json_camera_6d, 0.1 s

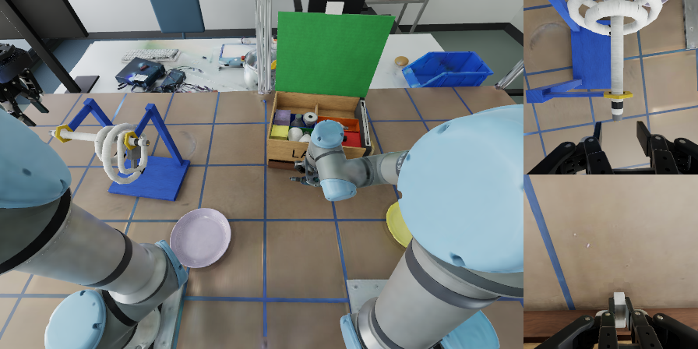R 182 -1 858, 6 33 94, -99 -12 10, 15. L -584 -152 595, 3 56 83, -15 82 -55, 46. Camera 750, -2 -55 -83
{"right": {"position": [0.182, -0.001, 0.858], "rotation": [-0.146, 0.938, -0.314, -0.987, -0.119, 0.104], "gripper": 0.015}, "left": {"position": [-0.584, -0.152, 0.595], "rotation": [0.988, 0.110, -0.106, -0.151, 0.824, -0.547], "gripper": 0.046}}

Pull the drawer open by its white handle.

{"right": {"position": [0.177, 0.021, 0.844], "rotation": [-0.147, 0.928, -0.343, -0.987, -0.116, 0.107], "gripper": 0.000}, "left": {"position": [-0.584, -0.152, 0.595], "rotation": [0.988, 0.111, -0.106, -0.151, 0.824, -0.546], "gripper": 0.046}}
